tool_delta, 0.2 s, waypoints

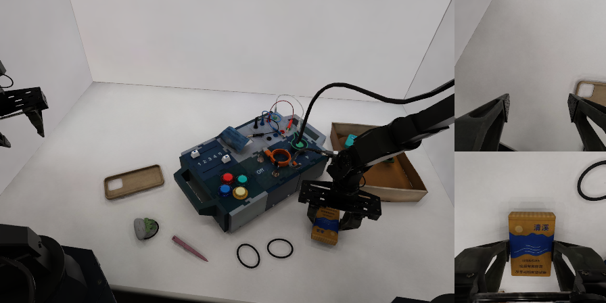R 221 555 311, 1 100 -2, -95 2 32, 49. L -433 406 431, -7 99 15, 89 -1 45, 59. Camera 586, 0 72 69, 100 0 0

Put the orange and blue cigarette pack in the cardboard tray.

R480482447499498497495 L500500500500500500499
